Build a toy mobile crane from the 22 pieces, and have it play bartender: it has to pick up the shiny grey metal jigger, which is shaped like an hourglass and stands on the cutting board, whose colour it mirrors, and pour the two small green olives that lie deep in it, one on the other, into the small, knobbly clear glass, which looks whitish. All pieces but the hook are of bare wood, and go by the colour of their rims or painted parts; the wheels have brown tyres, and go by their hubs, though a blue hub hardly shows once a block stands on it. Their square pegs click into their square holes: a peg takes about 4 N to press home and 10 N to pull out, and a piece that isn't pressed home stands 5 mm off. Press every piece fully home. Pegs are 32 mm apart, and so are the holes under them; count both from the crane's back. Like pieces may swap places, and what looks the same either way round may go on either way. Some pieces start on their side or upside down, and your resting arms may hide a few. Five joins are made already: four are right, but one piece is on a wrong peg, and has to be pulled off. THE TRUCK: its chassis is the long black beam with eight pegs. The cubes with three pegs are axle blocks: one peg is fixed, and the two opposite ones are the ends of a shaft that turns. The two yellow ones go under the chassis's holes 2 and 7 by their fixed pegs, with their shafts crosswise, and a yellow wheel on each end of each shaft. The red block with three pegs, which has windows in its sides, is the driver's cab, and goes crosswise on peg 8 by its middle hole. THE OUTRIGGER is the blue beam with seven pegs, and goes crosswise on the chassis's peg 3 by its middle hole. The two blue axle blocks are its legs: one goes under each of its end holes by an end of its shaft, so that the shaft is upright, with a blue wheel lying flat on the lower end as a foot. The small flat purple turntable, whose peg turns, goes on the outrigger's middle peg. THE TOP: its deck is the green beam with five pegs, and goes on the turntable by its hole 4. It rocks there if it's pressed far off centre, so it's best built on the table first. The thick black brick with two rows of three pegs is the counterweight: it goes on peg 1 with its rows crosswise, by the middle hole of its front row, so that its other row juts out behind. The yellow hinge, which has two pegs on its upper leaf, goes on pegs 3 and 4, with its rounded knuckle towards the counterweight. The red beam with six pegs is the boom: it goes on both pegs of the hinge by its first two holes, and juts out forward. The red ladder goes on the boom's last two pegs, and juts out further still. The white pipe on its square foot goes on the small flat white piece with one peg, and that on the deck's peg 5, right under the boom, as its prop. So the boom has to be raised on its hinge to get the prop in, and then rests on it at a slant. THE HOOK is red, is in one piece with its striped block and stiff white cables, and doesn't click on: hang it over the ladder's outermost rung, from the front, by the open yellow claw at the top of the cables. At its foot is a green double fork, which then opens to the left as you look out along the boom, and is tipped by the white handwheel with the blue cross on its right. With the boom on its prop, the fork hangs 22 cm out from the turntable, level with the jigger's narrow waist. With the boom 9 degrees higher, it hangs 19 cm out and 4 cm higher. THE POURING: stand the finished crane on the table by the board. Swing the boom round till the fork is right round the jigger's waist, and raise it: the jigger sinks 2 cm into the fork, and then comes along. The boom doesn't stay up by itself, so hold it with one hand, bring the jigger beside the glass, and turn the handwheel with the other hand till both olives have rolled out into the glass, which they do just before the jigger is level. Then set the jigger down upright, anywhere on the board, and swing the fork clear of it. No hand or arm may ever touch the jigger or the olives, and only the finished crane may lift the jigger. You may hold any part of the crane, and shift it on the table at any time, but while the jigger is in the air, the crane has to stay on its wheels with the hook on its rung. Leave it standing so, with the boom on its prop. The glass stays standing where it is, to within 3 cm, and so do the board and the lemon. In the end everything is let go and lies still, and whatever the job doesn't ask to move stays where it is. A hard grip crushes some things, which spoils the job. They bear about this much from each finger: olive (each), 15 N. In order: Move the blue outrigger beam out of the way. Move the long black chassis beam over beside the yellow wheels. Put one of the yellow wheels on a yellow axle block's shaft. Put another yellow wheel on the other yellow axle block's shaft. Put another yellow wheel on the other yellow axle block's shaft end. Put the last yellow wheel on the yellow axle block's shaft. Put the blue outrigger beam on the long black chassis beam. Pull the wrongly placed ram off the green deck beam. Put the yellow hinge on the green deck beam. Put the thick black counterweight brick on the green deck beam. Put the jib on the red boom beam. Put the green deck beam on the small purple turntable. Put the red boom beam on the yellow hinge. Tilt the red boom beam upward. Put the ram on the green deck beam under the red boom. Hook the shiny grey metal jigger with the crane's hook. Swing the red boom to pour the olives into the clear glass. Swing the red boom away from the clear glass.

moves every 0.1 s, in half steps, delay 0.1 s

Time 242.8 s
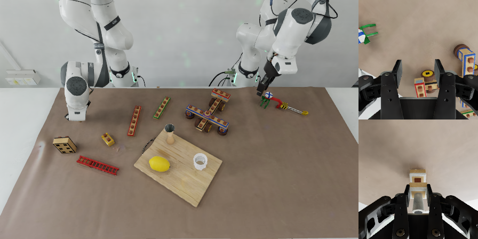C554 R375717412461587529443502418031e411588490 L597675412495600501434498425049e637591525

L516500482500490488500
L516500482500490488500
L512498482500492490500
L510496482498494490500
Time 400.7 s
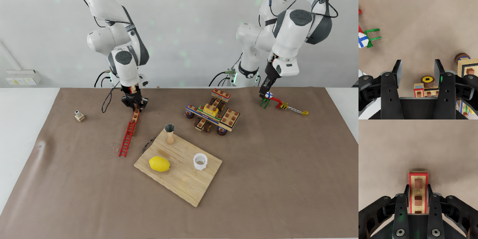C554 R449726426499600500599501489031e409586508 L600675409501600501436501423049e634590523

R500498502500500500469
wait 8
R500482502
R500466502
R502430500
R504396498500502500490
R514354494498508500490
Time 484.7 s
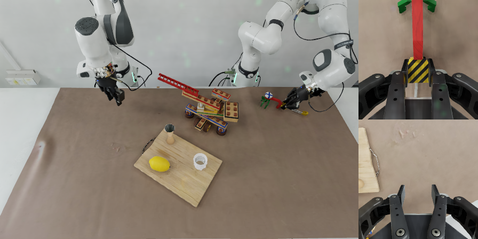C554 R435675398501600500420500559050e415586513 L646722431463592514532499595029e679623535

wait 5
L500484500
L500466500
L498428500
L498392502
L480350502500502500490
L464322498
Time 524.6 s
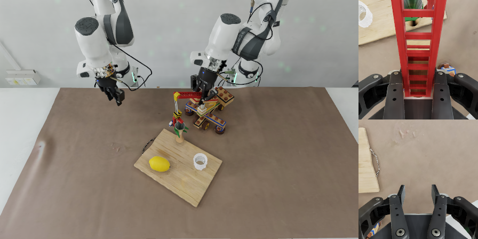C554 R435675398501600500420500559050e415586513 L525675397477595480433499574032e614588499

L516508486496472496490
L514508484496472496490
L516508484496472496490
L516508484496470496490
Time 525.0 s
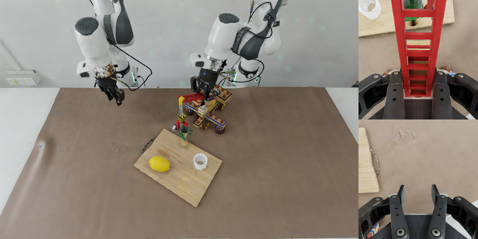C554 R435675398501600500420500559050e415586513 L527675395481596477422499562032e614588499

L516508484496470496490
L516508486496472496490
L516508486496472496490
L516508488498472496490
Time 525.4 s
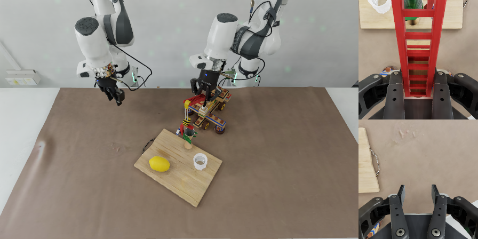C554 R435675398501600500420500559050e415586513 L528675393484595475415500552032e613588499

L518508488498472496490
L518508488498470496490
L520508490496472496490
L518506490496474496490
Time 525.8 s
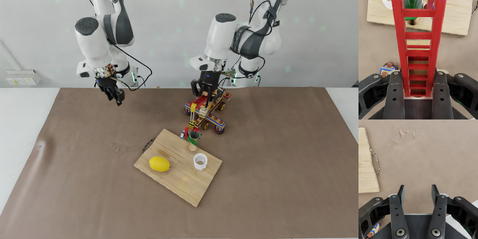C554 R435675398501600500420500559050e415586513 L530675392488596473408499540032e613588499

L518506492498476496490
L518508494498480494490
L516506494498484494490
L514506494496488494490
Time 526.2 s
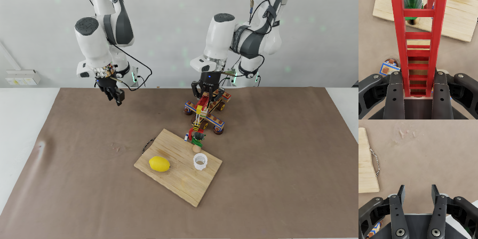C554 R435675398501600500420500559050e415586513 L531675391490596473405499530032e613588499

L512506496496492494490
L512506496496494494490
L512506496496496494490
L510506496496496494490
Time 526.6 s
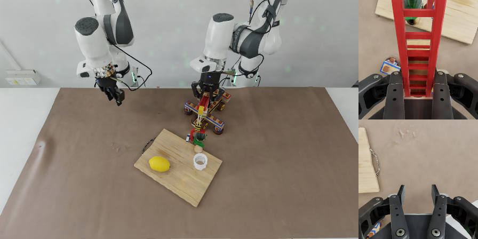C554 R435675398501600500420500559050e415586513 L531675391492596472404500527032e612588499

L510506496
L510506496
L510506496
L510506496
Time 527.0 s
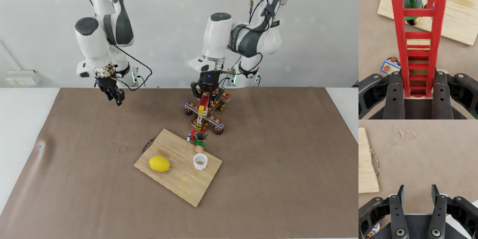C554 R435675398501600500420500559050e415586513 L531675391493595471403501526032e612588499

L510506496
L508506496
L506504498
L504502500
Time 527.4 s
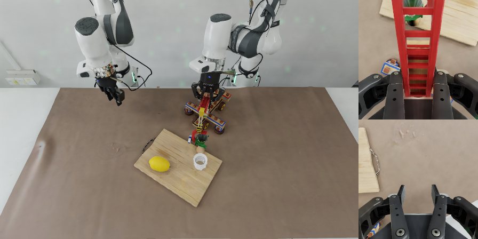C554 R435675398501600500420500559050e415586513 L532676391494595471403502526032e612588499

hold
hold
hold
hold
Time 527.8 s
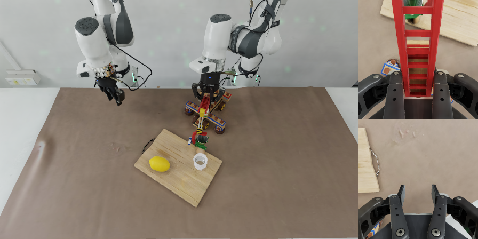C554 R435675398501600500420500559050e415586513 L532676391495595471403502526032e612588499

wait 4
L498498500
L496496498498498502490
L496494498496498502490
L496492498494498502490
L496492498494498502490
L496492500496496502490
L496492502498496504490
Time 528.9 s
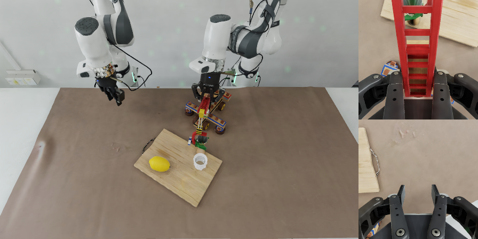C554 R435675398501600500420500559050e415586513 L532676390495595469404503527032e612588499

L496492504498496504490
L496492504498496504490
L498492504
L498492504
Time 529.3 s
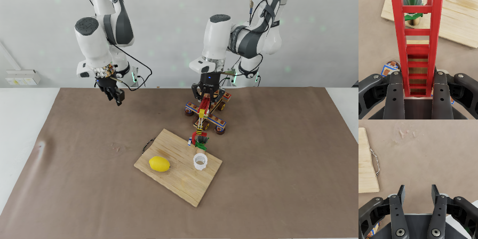C554 R435675398501600500420500559050e415586513 L532676390495595468403503526032e612588499

L496494506
L496494506
L496494506
L496494504
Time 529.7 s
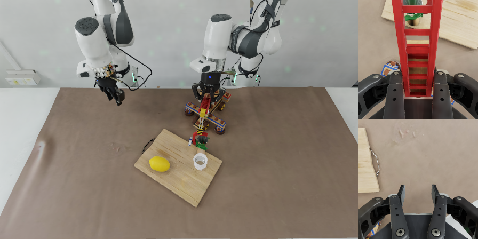C554 R435675398501600500420500559050e415586513 L533676390494595468403502525032e612588500

L496496504
L496496504
L496496502
L496498502
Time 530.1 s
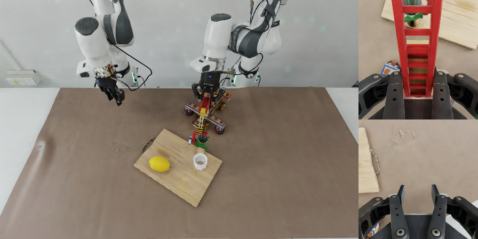C554 R435675398501600500420500559050e415586513 L532676390494594468403502525032e613588500

hold
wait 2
R512504496494500494506
R524510492490500488506
R550520484482502472506
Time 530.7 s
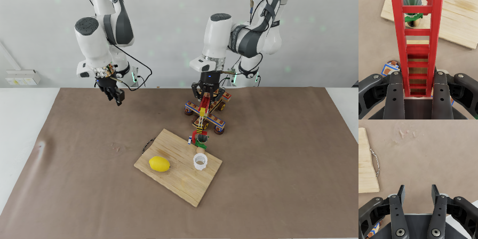C554 R436675397501600499420502560055e415586513 L532675390494594468403502525032e613588500

R574532481474502460500
R598546477466504446500
R612552477458506436500
R622556479455508428500
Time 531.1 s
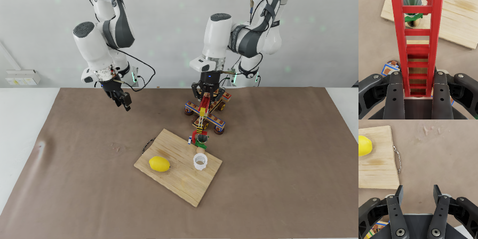C554 R451680390527595485424530558056e414586513 L532675390494594468403502525032e613588500

R612550483459508432500
R578542493468508450500
R564536488474508458500
R554530484478508464500
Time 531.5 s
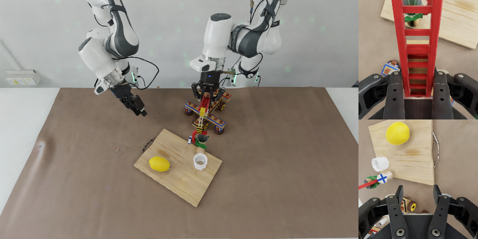C554 R467687387555577467442564551056e411586510 L532675390494594468403502525032e613588500

R556532480478506464500
R552534478478508468500
R564538472478506462500
R556532470480506466500
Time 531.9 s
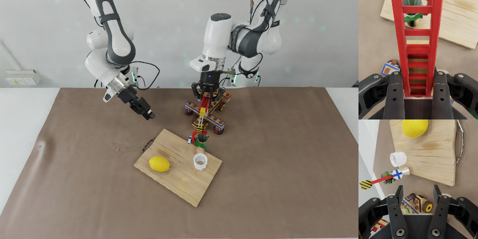C554 R477690385569559458458580543056e413586502 L532675391493594468403502525032e613588500

R576540461474506454500
R592544453470508446500
R608554447466508440500
R602560443470506448500
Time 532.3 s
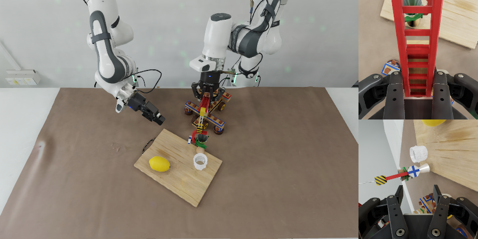C554 R492693381582528450486595529056e419589489 L532675391494595468403502524032e613588500

R596562439476506458500
R582552441486506474500
R576536447492504486500
R564518460496504494500
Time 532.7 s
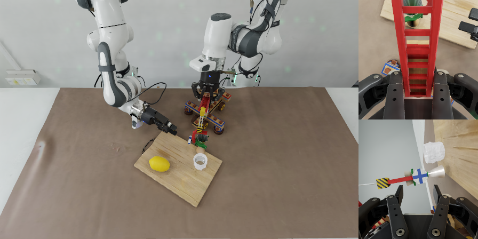C554 R505701373585506447505598519056e429597473 L532675391494595468403502524032e613588500

R550504470
R530500484
R512502494
R502506500502504504500
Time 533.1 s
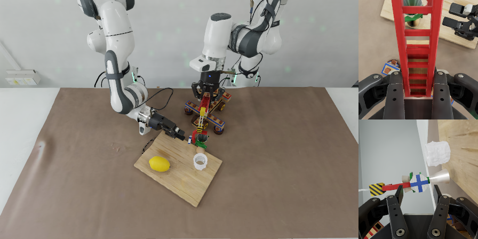C554 R511701369585503447507598517056e433600468 L532675391494595468403502524032e613588500

R500508502504504504500
R500510502504504504500
R500510502504504504500
R500508502
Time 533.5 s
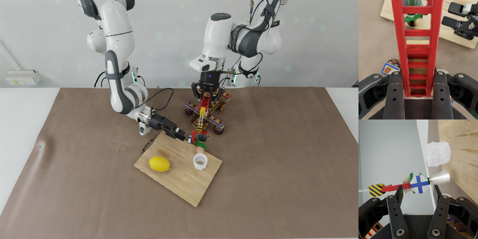C554 R511701369585504447506598518056e433600468 L532675391494595468403502525032e613588500

R502504504
hold
hold
R496496500
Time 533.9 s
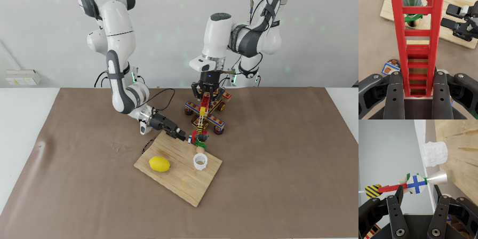C554 R512702369584505446506598519056e434600468 L532675391494595468403502525032e613588500

R494496500
R496496500
R496496500
R498496502
R500496502
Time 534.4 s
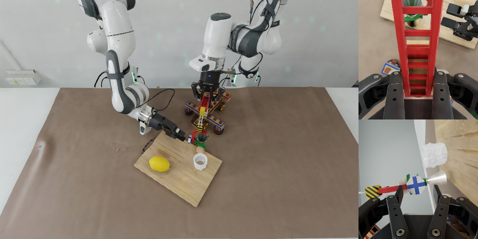C554 R512702369584505446506598519056e434600468 L532675391493595468403502525032e613588500

R500496504
R500496504
R500496502
R498496502
R498496502
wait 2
R498502504
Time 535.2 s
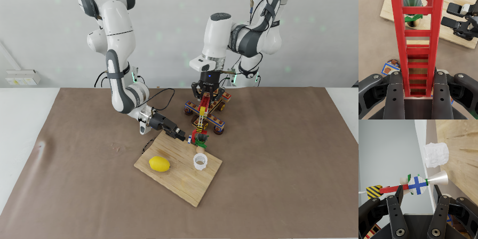C554 R512702369584505446506598518056e434600468 L532675391493595468403502525032e613588500

R498502504
R500502504
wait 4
R510498496
R518498494500502500500
R518500492
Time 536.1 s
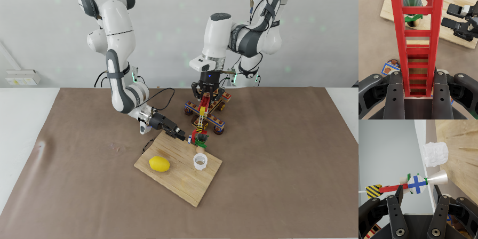C554 R512702369584505446506598519056e434600469 L532675391493595468403502525032e613588500

R520500486
R520502482
R522502476
R520504478
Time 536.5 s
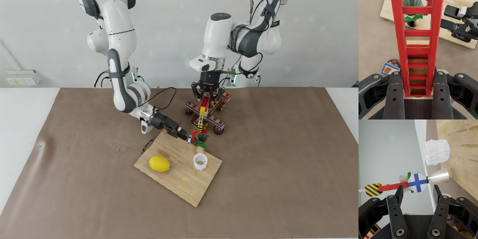C554 R514701369584505446506598518056e434600469 L532675391494595468403502525032e613588500

R522508476
R524510476
R526514474
R522516476
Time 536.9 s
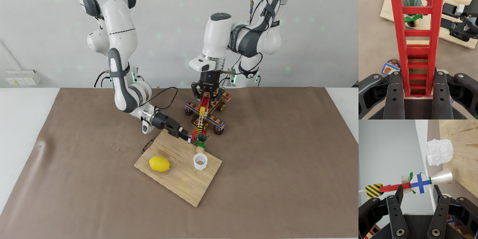C554 R515700368584505446506598518056e435600469 L532675390494595468403502525032e612588500

R518518478
R516520478
R514522480
R514522480
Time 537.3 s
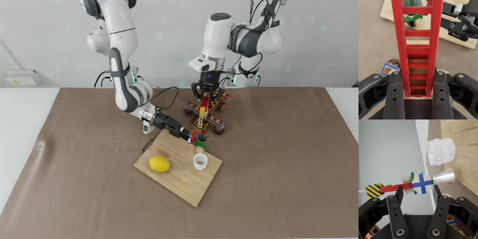C554 R516700368584505446506598518056e435600469 L532675390494595468403502525032e612588500

R512520482
R508516486500500500460
R502508490500500500460
R498500494500500500460
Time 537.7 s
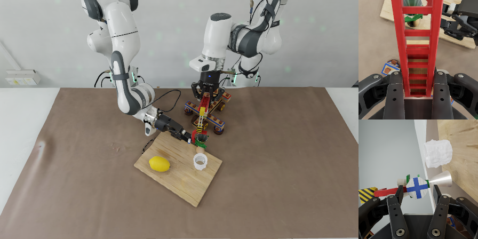C554 R518702366584505446506598518039e437602467 L532675390494595468403502525032e612588500

R494496498500502500460
R494496502500500500464
R494496504500500500464
R496496504500500500464
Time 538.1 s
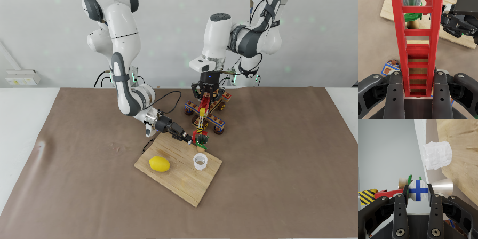C554 R518703365583505445506598519036e437602466 L532676390494595468403502525032e612588500

R496496504
R496496504
R496496504
R496496504
R496496506
R498496506
R498496506
R498496506
R498496506
R498496504
R498496504
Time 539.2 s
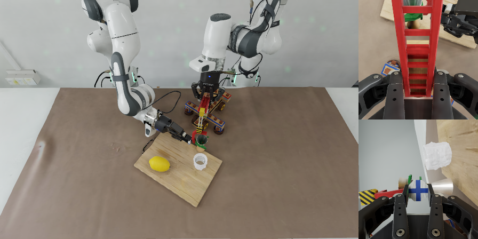C554 R518703365583506445506598519036e437602466 L532675390494595468403502525032e612588500

hold
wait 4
R502500498504500498490
R502500500508500496490
R502500500518500494490
